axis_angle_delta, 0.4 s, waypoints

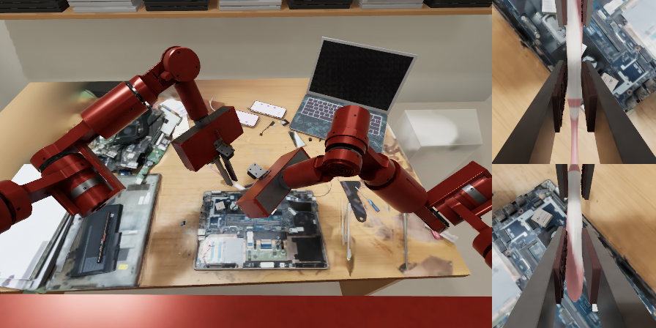R 432 0 101, 37 45 -82, 77 -64 0, 11. L 467 43 100, -27 -33 -90, -77 64 0, 11. Base. Head 0 52. Camera 113 0 605, 63 0 -78, 0 -100 0

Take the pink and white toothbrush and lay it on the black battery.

right position: 0.2 -0.1 -0.1; rotation: -0.34 0.72 -0.60 0.5; gripper: 3.6
left position: 0.0 0.1 -0.1; rotation: 0.66 0.73 0.18 0.1; gripper: 0.0
base: 0.0 0.0 0.0
